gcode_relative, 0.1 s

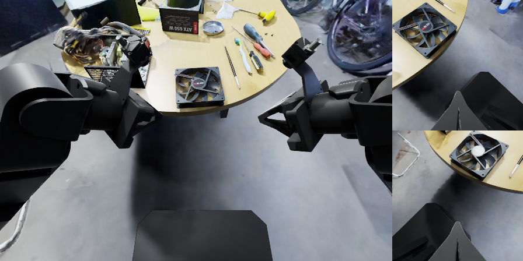R 399 -101 136, 41 53 -75, 69 -71 -13, 0. L 402 100 136, 39 -53 -75, -71 -69 13, 0. Base. Camera 219 25 407, 50 0 -87, 0 -100 0

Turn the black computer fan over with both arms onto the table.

M100 (base) 4.8 -1.5 0.2
